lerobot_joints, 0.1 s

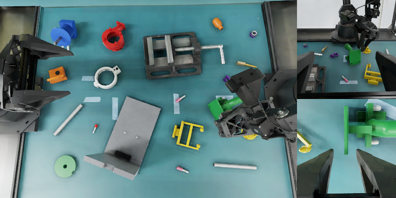R joints 25 -13 48 -19 53 104, -58 -217 81, 21 19 -96, 40 -91 -10, 28. L joints 1 -55 69 0 -14 0, 3 175 298, 0 -100 -1, -100 0 -1, 78. Camera -142 2 673, 23 2 -97, -1 -100 -2
{"right_j1.pos": 25.4, "right_j2.pos": -13.2, "right_j3.pos": 48.4, "right_j4.pos": -19.1, "right_j5.pos": 52.9, "right_j6.pos": 104.1, "right_grip.pos": 36, "left_j1.pos": 0.8, "left_j2.pos": -54.8, "left_j3.pos": 69.0, "left_j4.pos": 0.3, "left_j5.pos": -14.5, "left_j6.pos": -0.4, "left_grip.pos": 100}

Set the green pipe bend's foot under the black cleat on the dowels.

{"right_j1.pos": 24.1, "right_j2.pos": -10.8, "right_j3.pos": 50.3, "right_j4.pos": -20.1, "right_j5.pos": 48.1, "right_j6.pos": 105.1, "right_grip.pos": 36, "left_j1.pos": 0.8, "left_j2.pos": -54.8, "left_j3.pos": 69.0, "left_j4.pos": 0.3, "left_j5.pos": -14.5, "left_j6.pos": -0.4, "left_grip.pos": 100}
